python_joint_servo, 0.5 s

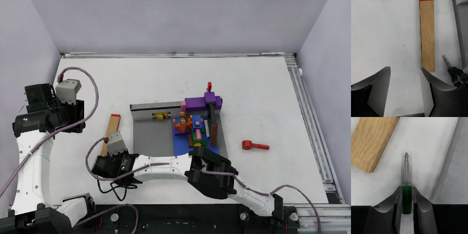R joints 78 138 108 -32 36 47, 191 209 21, 65 25 -71, 36 -93 0, 14. L joints 13 63 63 -52 14 18, 267 338 205, 63 -10 -77, -17 -99 -1, 44. Camera -168 9 954, 52 0 -86, -1 -100 0
right.servo_j([1.370, 2.401, 1.881, -0.560, 0.624, 0.824])
right.gripper.move(0.014)
left.servo_j([0.220, 1.104, 1.099, -0.909, 0.244, 0.320])
left.gripper.move(0.044)

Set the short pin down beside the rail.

right.servo_j([1.377, 2.410, 1.881, -0.514, 0.666, 0.810])
right.gripper.move(0.000)
